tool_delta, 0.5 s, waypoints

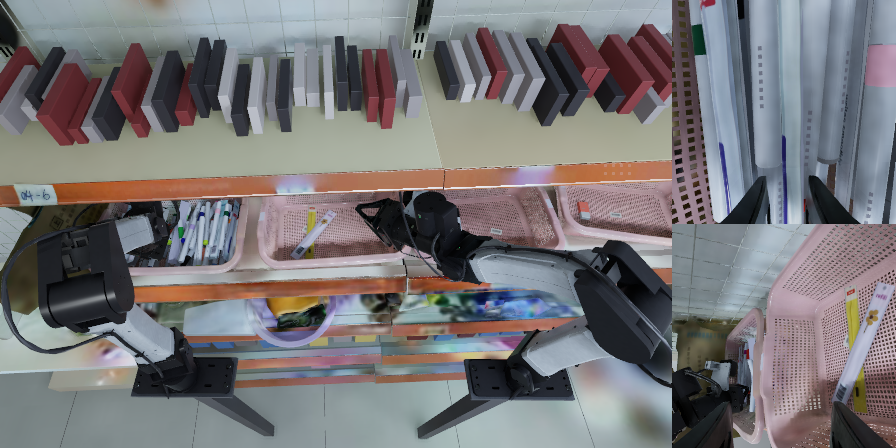R 58 698 479, -72 34 60, 41 91 -2, 46. L -502 825 474, -63 74 23, 76 65 -1, 19. Camera 867, -1 84 55, 100 1 0

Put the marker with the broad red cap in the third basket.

R500499500499501500501 L500500500500500500481
